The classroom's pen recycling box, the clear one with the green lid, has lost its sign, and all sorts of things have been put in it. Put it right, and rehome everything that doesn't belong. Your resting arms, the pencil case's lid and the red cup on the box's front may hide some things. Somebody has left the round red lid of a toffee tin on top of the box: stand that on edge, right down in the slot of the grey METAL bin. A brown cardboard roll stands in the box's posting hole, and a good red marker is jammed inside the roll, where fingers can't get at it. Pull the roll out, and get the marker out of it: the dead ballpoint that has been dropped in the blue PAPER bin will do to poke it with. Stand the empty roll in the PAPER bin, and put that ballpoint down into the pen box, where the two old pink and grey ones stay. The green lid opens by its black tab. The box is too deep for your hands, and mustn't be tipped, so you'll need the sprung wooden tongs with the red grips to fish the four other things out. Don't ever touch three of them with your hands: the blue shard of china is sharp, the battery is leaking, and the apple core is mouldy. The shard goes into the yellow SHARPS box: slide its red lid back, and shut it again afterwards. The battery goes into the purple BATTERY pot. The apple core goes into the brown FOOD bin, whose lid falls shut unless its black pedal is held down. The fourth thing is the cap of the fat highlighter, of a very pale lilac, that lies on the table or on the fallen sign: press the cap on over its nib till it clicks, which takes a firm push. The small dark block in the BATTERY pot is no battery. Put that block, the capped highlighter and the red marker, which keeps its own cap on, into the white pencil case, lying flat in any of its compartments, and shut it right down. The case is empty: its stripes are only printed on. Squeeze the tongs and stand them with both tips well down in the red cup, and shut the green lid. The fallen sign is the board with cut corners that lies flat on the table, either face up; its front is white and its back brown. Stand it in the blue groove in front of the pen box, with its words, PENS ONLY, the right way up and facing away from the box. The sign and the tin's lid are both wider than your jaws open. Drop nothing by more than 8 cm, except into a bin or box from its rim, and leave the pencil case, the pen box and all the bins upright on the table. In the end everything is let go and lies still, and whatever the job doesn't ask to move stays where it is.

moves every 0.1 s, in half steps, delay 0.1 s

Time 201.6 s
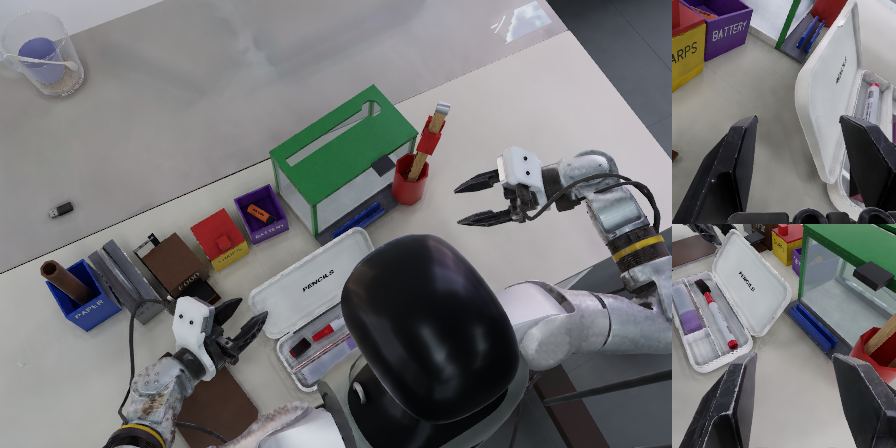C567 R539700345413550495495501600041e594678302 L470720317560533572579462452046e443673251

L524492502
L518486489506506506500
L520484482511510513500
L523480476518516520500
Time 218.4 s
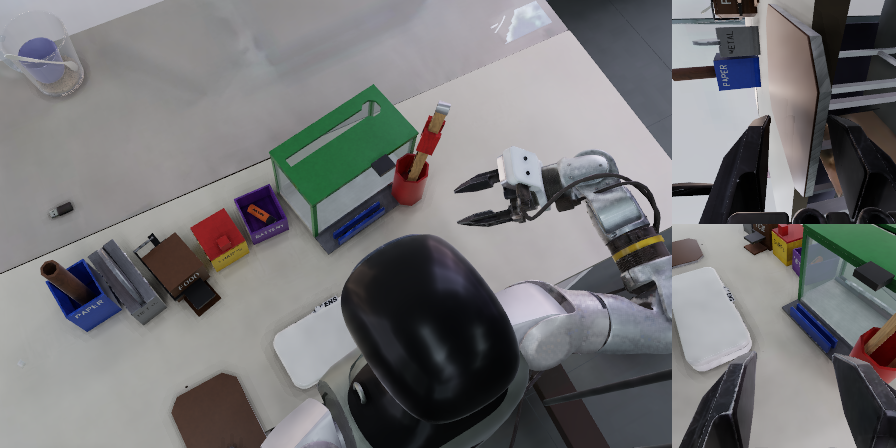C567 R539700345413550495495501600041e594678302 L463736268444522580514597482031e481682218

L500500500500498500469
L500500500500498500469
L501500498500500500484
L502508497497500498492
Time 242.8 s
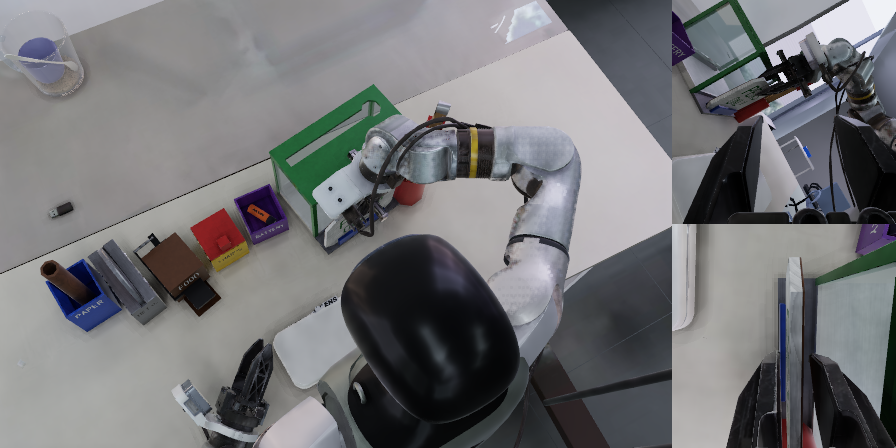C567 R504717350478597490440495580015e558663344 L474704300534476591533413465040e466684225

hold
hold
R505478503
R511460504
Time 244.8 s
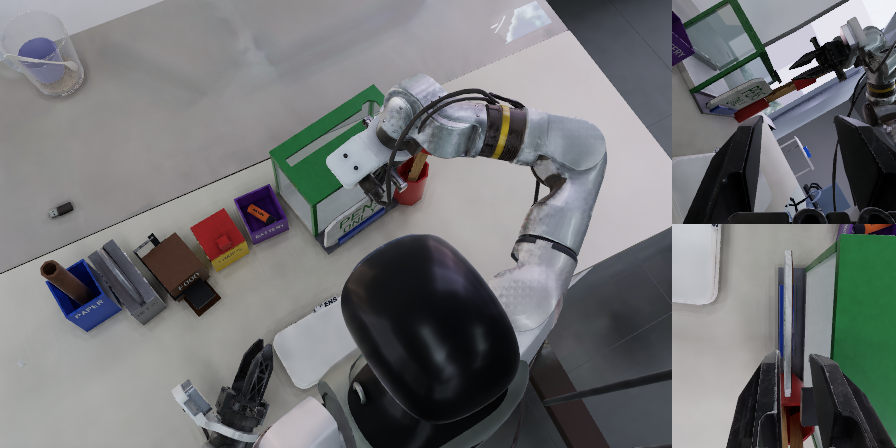C567 R509698353478597491440494579015e563654342 L474704300534476591533413465040e466684225

hold
hold
hold
hold
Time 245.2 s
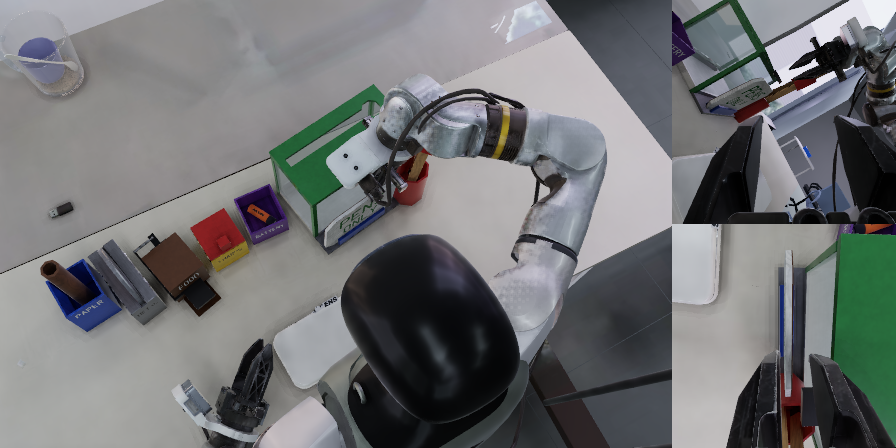C567 R509698353478597491440494579015e563654342 L474704300534476591533413465040e466684225

done
